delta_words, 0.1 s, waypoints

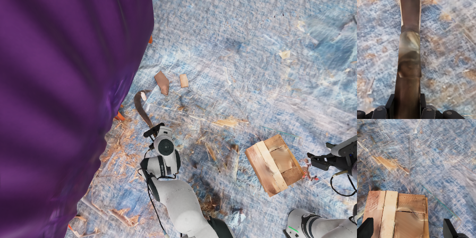R 570 857 114, -20 86 46, 90 -2 43, 89. L -107 1225 216, -17 95 26, 85 1 53, 35. Camera 1258, 0 96 27, 100 0 0

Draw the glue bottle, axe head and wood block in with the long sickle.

L right 38 up 1 near 44 tipnear 3 ccw 1 tipright 2 close 35
